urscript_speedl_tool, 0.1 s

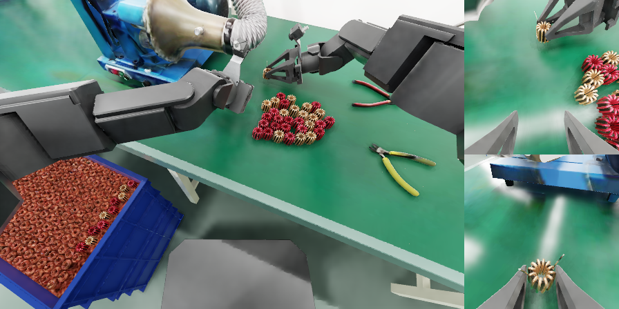R 117 368 505, -91 39 15, 16 -1 99, 28. L 24 350 387, 43 64 64, 83 0 -56, 47. Base. Camera 407, 0 87 50, 100 0 0

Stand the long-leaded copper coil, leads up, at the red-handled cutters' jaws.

speedl(in_tool([0.004, 0.004, -0.069, -0.13, 0.16, 0.12]), a=5) # right
rq_move(211) # right
speedl(in_tool([0.000, 0.000, 0.000, 0.00, 0.00, 0.00]), a=5) # left
rq_move(133) # left
set_base([0.000, 0.000, 0.00])
